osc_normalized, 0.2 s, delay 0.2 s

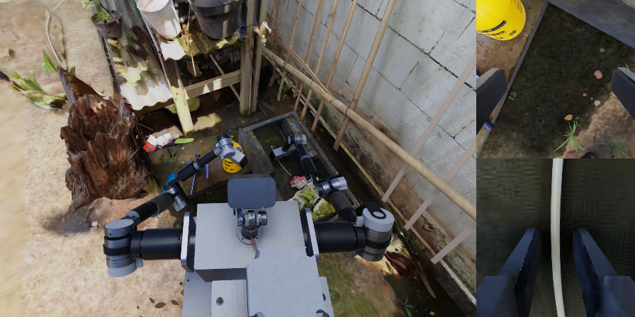R 679 -262 24, 18 9 -98, 38 -92 -1, 18. L 464 23 357, 19 -18 -96, -67 -74 1, 60. Camera -198 40 1450, 53 -2 -85, -4 -100 0

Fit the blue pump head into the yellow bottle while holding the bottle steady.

[0.006, -0.001, 0.010, -0.001, 0.001, -0.005, 0.39, 0.000, 0.000, 0.000, 0.000, 0.000, 0.000, -0.45]
